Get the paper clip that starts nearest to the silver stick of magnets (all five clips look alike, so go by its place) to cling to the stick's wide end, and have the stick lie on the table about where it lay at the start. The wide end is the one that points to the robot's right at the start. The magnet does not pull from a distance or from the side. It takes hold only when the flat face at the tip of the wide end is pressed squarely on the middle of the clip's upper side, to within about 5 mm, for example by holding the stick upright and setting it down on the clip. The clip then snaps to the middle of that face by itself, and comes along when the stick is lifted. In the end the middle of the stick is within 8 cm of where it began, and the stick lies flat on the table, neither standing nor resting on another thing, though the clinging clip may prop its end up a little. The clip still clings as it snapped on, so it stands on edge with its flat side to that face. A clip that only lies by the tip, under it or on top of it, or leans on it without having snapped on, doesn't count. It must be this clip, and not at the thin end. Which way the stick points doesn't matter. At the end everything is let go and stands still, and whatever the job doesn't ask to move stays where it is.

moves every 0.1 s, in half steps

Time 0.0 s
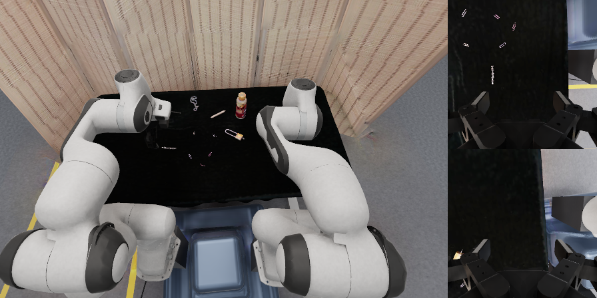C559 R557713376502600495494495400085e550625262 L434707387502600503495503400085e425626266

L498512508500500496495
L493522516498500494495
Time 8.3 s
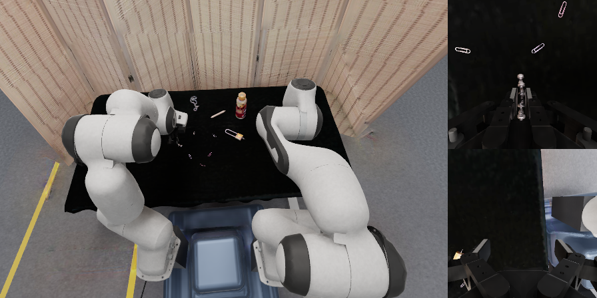C559 R557713376502600495494495400085e550625262 L440762417501600497491497400011e434622332

L538476464507494549490
L538480466507494549490
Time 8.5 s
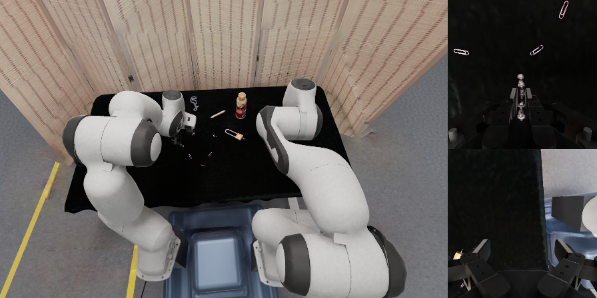C559 R557713376502600495494495400085e550625262 L443761416488599499492498400011e435622330

L536484464505496550490
L534486468505496552490
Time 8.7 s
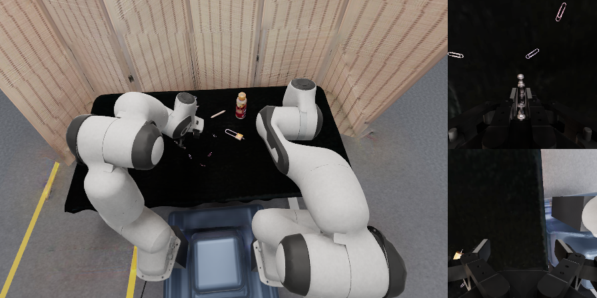C559 R557713376502600495494495400085e550625262 L447761413476597500492498400011e437622329

L533486476507496555490
L531490484507496555490
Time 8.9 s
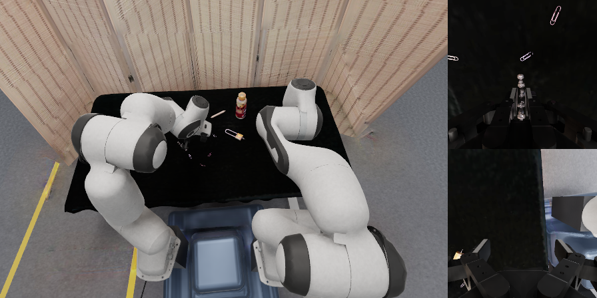C559 R557713376502600495494495400085e550625262 L450760411465594500493498400011e439622329

L518494495505496542490
L514500501506496540490
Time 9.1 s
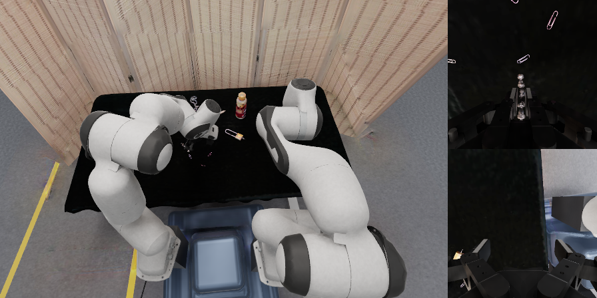C559 R557713376502600495494495400085e550625262 L453760409456590501493497400011e443623330

L506500504508496539490
L504500504508496539490
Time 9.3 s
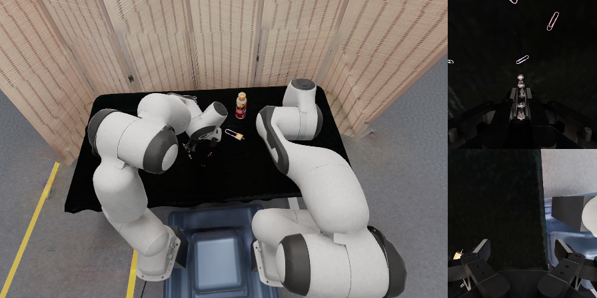C559 R557713376502600495494495400085e550625262 L454761409449586501494497400011e446625332

L504496504506496530490
L504496506506498528490
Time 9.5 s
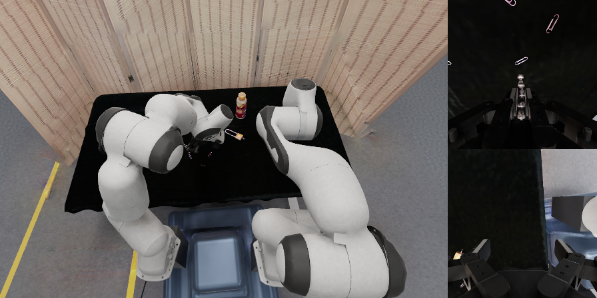C559 R557713376502600495494495400085e550625262 L456762408444583501494497400011e449626333

L502494508506498528490
L502492508508498531490
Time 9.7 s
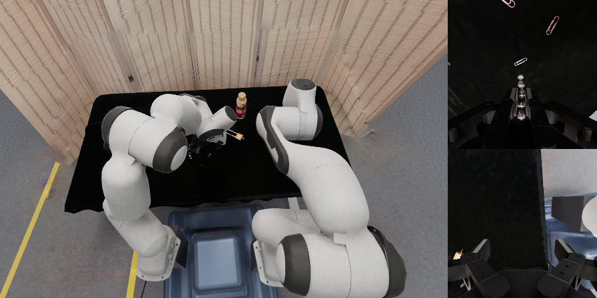C559 R557713376502600495494495400085e550625262 L457762408440580500495497400011e451627335

L502492506508498529490
L502492508508500527490
